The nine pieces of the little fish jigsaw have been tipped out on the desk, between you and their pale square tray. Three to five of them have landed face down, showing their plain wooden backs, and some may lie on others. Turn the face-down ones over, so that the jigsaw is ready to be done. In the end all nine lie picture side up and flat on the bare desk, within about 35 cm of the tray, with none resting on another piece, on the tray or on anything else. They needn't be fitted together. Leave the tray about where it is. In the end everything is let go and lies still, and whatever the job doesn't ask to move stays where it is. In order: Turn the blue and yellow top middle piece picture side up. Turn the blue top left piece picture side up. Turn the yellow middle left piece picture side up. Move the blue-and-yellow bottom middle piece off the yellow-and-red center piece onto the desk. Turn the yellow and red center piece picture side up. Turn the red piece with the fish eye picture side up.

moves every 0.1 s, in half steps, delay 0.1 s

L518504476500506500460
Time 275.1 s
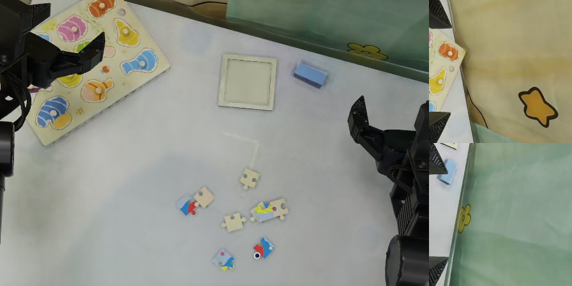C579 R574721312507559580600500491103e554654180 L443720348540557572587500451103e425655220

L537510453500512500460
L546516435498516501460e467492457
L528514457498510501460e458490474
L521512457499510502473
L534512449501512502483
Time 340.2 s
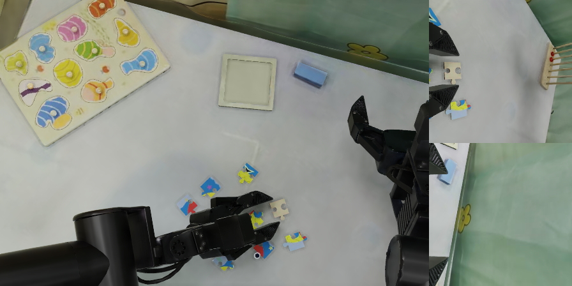C579 R574721312507559580600500491103e554654180 L526749264572564526527508404040e415652232

L514508506491496496500
L512510507493496498500
L514508506493498498500
L514506505493498498500
L510502506
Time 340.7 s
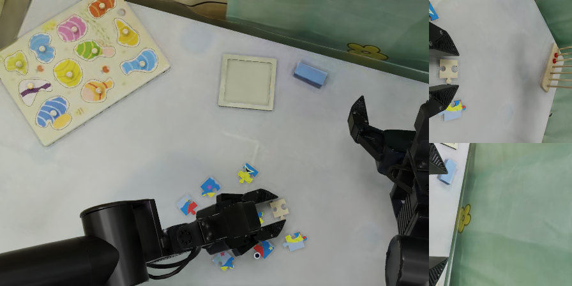C579 R574721312507559580600500491103e554654180 L529751265573564523529501404040e419653232

L507500502
L504498501
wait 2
L501510502
L501520502500502500500
L501520502
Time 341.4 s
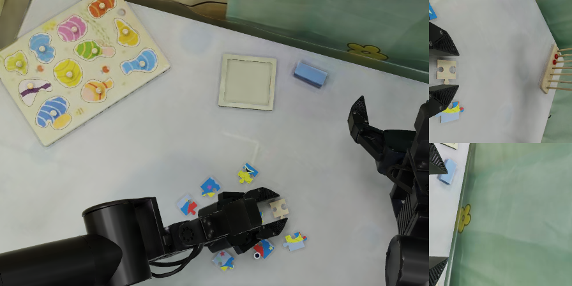C579 R574721312507559580600500491103e554654180 L529753265573564523530500405040e421653232

L502514501
L504510499
L503508497
L504504499
L504502499
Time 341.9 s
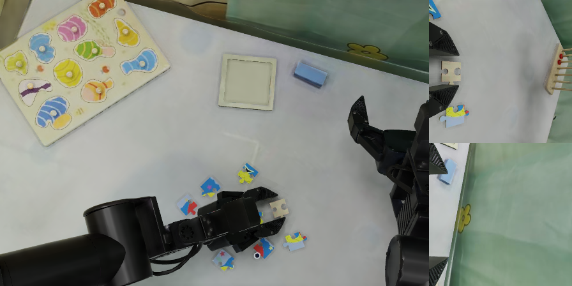C579 R574721312507559580600500491103e554654180 L529756266573564523530500404040e423654233

L501502498500502500472
L501502498500502500472
L499504496498500501479
L499504496498500501486
L499504496499500502486
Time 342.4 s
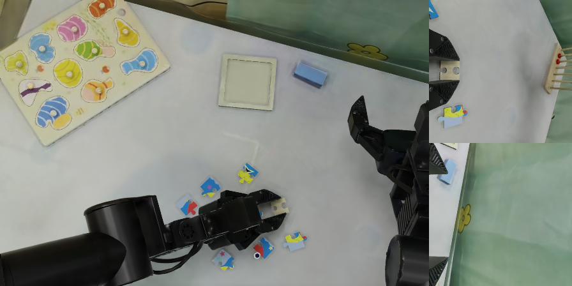C579 R574721312507559580600500491103e554654180 L530755266574564522529500404027e423654233

L499504496501500502486
L499468496
L497430497
L499442498
L498480499
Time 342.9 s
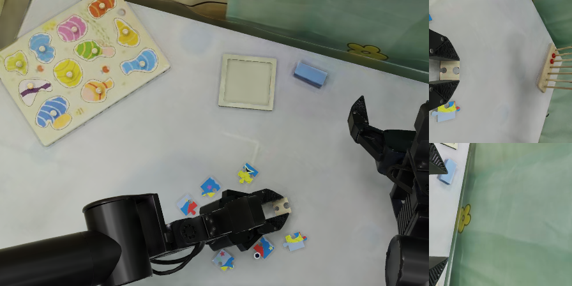C579 R574721312507559580600500491103e554654180 L530748266573564522529500404027e418653233

L495504497
L498502499
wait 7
L499500498531528508490
L500500500563556518490
L501500504574566521490
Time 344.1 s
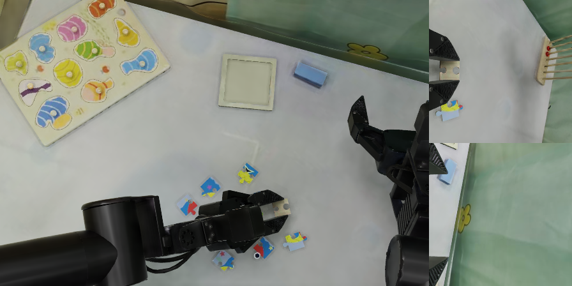C579 R574721312507559580600500491103e554654180 L530747265574564522516516402027e416652235

L500498508576564520490
L502498506576564520490
L501500504577566522490
L504496505577566522490
L502498506576566520490e512488534
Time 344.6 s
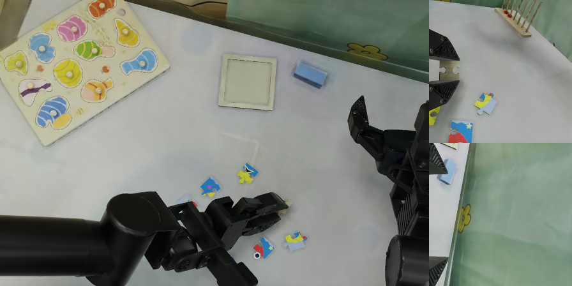C579 R574721312507559580600500491103e554654180 L529747265574563523457571444027e417649247

L503498503576564520490e513490532
L499504502577562522490
L506498498577564522490
L504498505579564522490
L504498505579564522490
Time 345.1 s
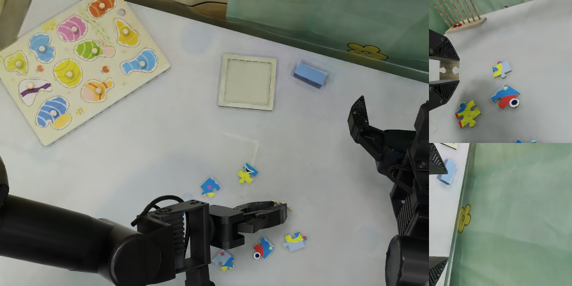C579 R574721312507559580600500491103e554654180 L529747265575562523434569531027e421646256

L502500506579564522490
L504498507579564522490
L505500511579562522490
L514516515555542512490e539500508
L523532516532524504490e539520475
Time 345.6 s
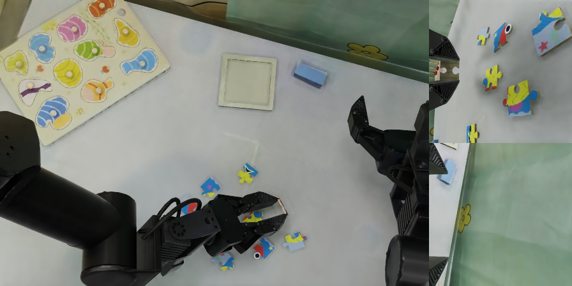C579 R574721312507559580600500491103e554654180 L529747265577560523462514591027e430642265

L514528506513508503490
L509520495506504500490
L511516501508506500490
L509514502506504500490
L510508497504504499490
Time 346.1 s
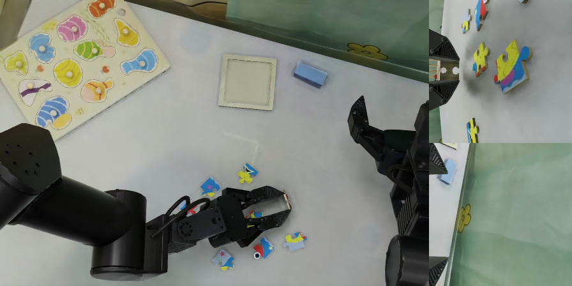C579 R574721312507559580600500491103e554654180 L532753268578558524470501595027e435645261

L505504496502502499528
L502502499502500499528
L502500499500500500523
L502500499500502500509
hold
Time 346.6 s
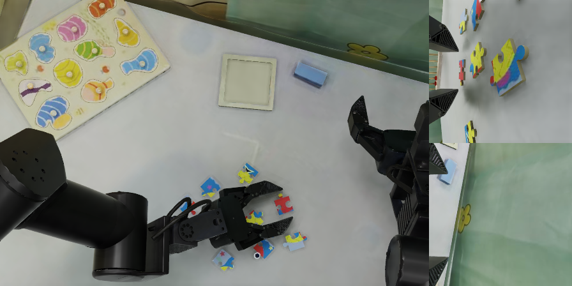C579 R574721312507559580600500491103e554654180 L532754267579557524471501596052e436646259

hold
L503500503
L503500503
L502470501
L502442501
L502456506
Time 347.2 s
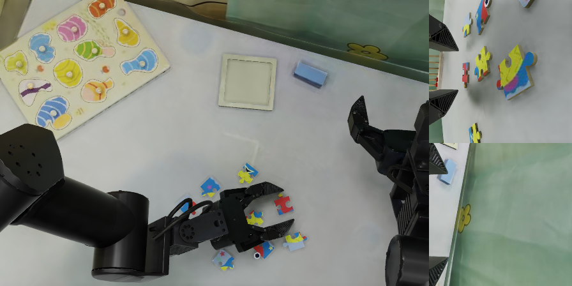C579 R574721312507559580600500491103e554654180 L533751266579557523471501596053e435645261

L499484511e484494509
L497500505e488502495
hold
hold
hold
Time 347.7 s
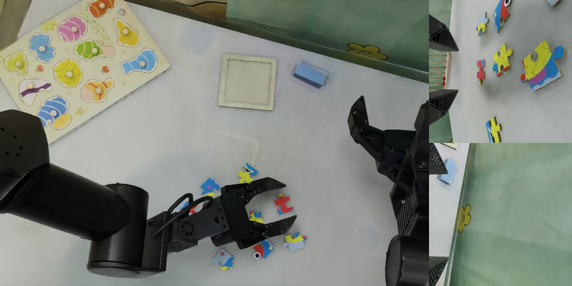C579 R574721312507559580600500491103e554654180 L533746268579557524471501596053e431642265

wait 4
L466472489
L432446479
L410436483
L411432487
L447458496
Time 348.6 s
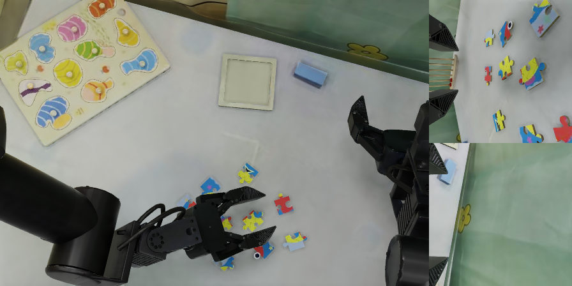C579 R574721312507559580600500491103e554654180 L521736262579557523472501596053e420636270

L481486505
L500498506
hold
hold
hold
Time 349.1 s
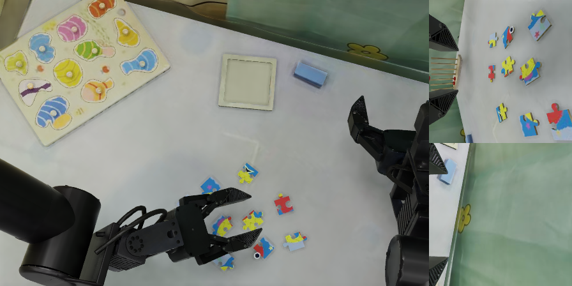C579 R574721312507559580600500491103e554654180 L516733262579557523471501596053e414632272

hold
hold
hold
hold
hold
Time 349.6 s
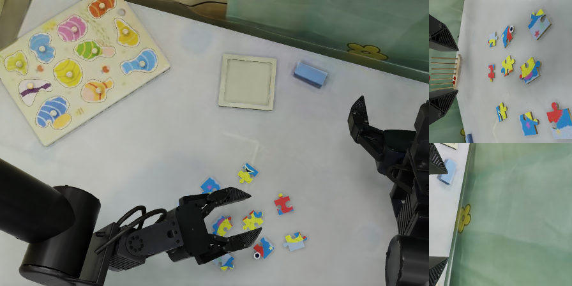C579 R574721312507559580600500491103e554654180 L516733262579557523471501596053e414632272

hold
hold
hold
hold
hold
